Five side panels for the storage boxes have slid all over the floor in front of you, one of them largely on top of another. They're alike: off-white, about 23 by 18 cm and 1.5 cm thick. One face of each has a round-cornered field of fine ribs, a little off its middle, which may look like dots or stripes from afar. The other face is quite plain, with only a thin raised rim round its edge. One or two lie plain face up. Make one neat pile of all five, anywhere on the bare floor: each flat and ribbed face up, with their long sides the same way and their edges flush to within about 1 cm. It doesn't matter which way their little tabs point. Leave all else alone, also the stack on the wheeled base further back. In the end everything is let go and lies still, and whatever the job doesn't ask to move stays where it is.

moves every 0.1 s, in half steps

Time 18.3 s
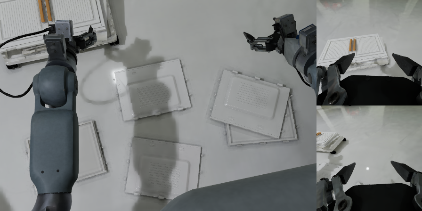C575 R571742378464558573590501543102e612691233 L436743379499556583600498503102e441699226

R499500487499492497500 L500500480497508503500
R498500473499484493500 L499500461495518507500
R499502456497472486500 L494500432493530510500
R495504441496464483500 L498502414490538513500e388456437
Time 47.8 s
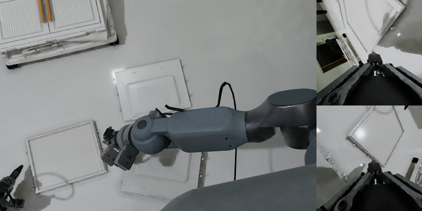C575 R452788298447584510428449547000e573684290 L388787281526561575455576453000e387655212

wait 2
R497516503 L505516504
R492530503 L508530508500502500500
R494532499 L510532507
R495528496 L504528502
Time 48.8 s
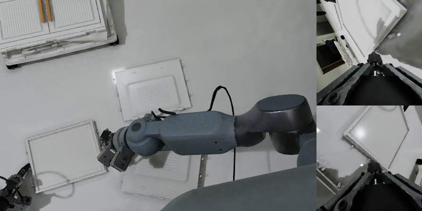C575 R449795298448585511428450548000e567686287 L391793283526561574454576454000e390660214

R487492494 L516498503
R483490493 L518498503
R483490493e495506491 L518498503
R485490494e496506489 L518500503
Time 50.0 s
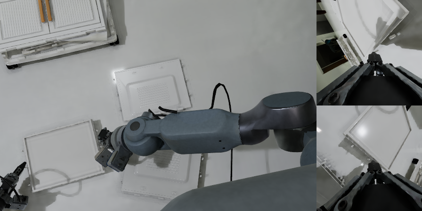C575 R449787298449586511427451548000e570685289 L391785283525562575454575453000e385651212

R486468498 L519482502
R484480497 L519494502
R486486496 L519500502
R486486496 L518500499
R485488496 L518500499
R485488496 L517500501
R486488496 L517500501
R486488496 L517500501
R486488496 L517500501
R486488496 L517500501
R486488496 L517500501
R486488496 L517500501
R486488496 L517500501
R490478493497502503500 L523490501500502496500
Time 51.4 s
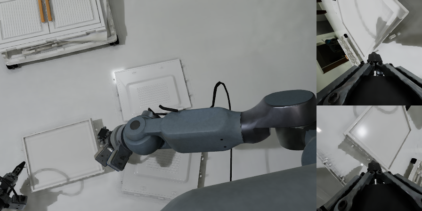C575 R449785298449586511427451548000e571684289 L391783283525562574454575453000e384648211

R491468492494504504500 L528480501497502492500
R498460488487510510500 L537474501492504488500
R508456486482514512500 L546470500488504482500
R531454474473520512500 L565462500482506475500
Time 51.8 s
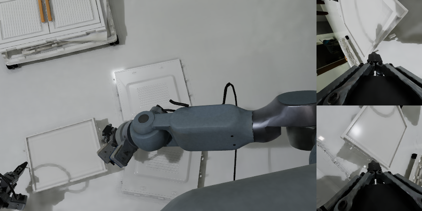C575 R453779297447585507435454560000e579684288 L396778282531566569459575447000e382642210

R545448465465526515500 L579458499477508473500
R558450462464530517500 L589454501476508470500
R560450461464530517500 L593456501476508470500
R563454455462530517500 L593458501472508473500
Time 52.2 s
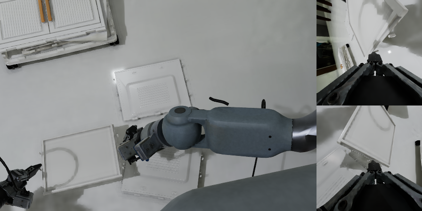C575 R468772290440580498455469584000e599684279 L410772279547571552469568434000e379634209

R561454459462530517500e591500426 L593460501471508472500
R561458459461530514500e583494423 L592460503470506474500
R559460458461530516500 L591462500469504476500
R558462462463528515500 L591462500469504476500
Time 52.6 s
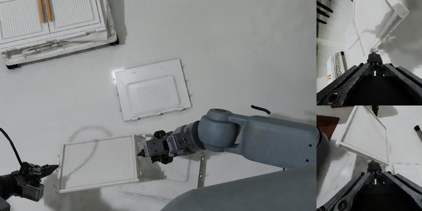C575 R483766283432573491478492597000e616682265 L425767277559574533477554419000e379631210

R558466462461528514500 L592466498466504477500
R554468465461528514500 L590470499465502481500
R556472465460528511500 L590470497464502482500
R554474466459528509500 L589470495463502484500
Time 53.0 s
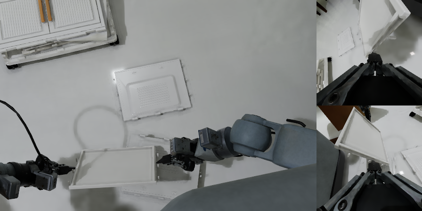C575 R496761276425565486500520598000e629675255 L438763275566574512482531407000e379632214

R549474467459526509500 L587474496462500486500
R545476467459524509500 L582478496461498490500
R543478471460524507500 L580482491460498492500
R542484474458524506500 L578482490459498493500
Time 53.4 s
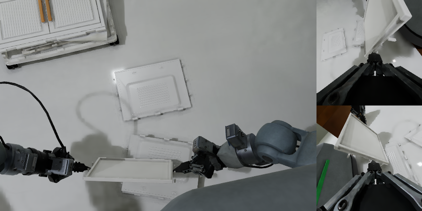C575 R508758270420557483516549586000e637668248 L450760273568573492487502401000e380637221

R540488473457524503500 L576486489458498497500
R534490476455522503500 L571490491458498502500
R530490476455522503500 L569494492457496503500e524548550
R527492483456520501500e506494481 L565494491456494505500e528548551
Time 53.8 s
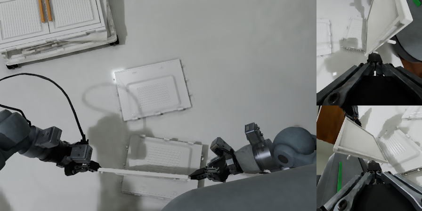C575 R517758265418552478530573561000e640664244 L459760271564571471491470405000e384644232

R525492482454518500500 L562494492456494507500
R517494490455518498500 L554498491457496510500
R515496491453516497500 L551500492456496512500
R508498497455514498500 L543504490457496514500
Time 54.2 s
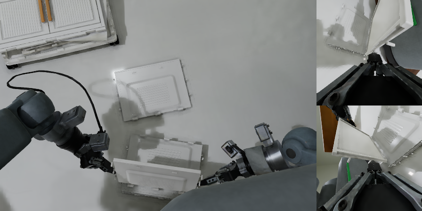C575 R524760261417548470540587528000e641664243 L466761270557567452501441419000e391652244

R502502501457514499500e490510528 L537506494458494517500
R495502507468512499500e491506537 L530508496466494514500
R495506507477506499500 L530506496473496506500
R489508515488504503500 L525512502485498500500e534510547
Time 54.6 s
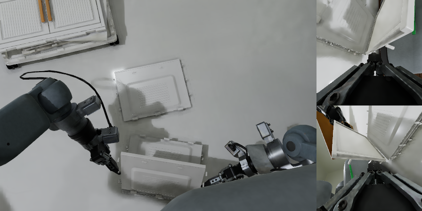C575 R527764260417545465546589506000e639665247 L469765270552562441511427433000e399657255

R485516524498502506500 L520520513493498497500e530506541
R484516537501502507500e481514544 L518526523
R486518548501502507500e478512556 L522528531
R492526549 L524532530
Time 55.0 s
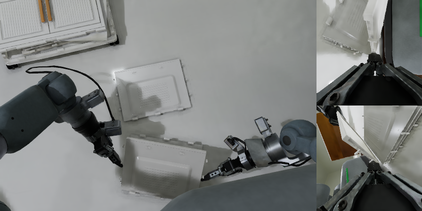C575 R527770266417544465545589505000e635669254 L470771276551562440511426433000e406660263

R490532544 L522538525
R486534527 L518540510e546524529
R486534518e469520537 L516542498e543520523
R482524512e475512539 L513532495
